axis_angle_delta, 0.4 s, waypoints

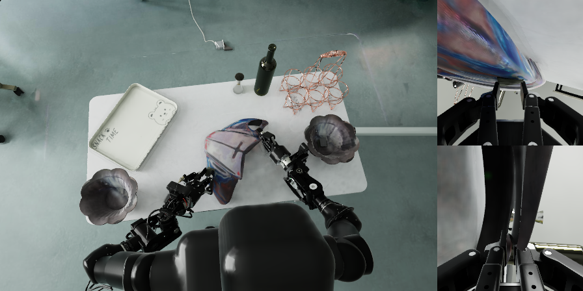R 480 -149 66, 86 46 -20, 19 6 98, 10. L 316 84 78, 72 -56 -41, 46 83 -32, 33. Camera 74 49 1166, 31 -1 -95, -8 -100 -1

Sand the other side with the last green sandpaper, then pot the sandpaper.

right position: -0.5 0.0 -0.9; rotation: -0.44 0.86 0.26 1.5; gripper: 0.0
left position: -1.0 -1.4 0.6; rotation: 0.26 -0.09 -0.96 5.5; gripper: 0.0
